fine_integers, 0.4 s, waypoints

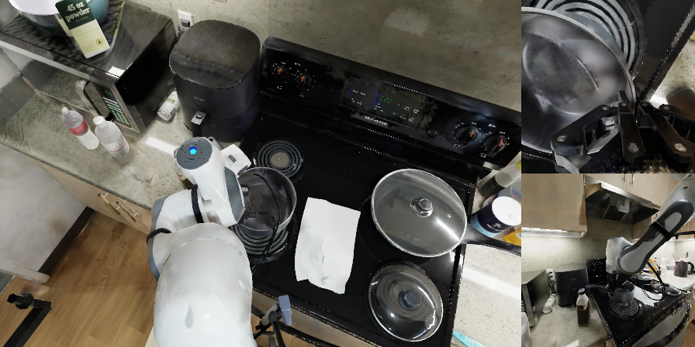R 494 182 114, 19 -7 -98, -17 98 -10, 7. Camera 151 3 979, 45 12 -89, 25 -97 0
49447,18152,11367,-2674,29394,-1271,737

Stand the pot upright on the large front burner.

46586,18564,9478,-1168,29565,-1396,25
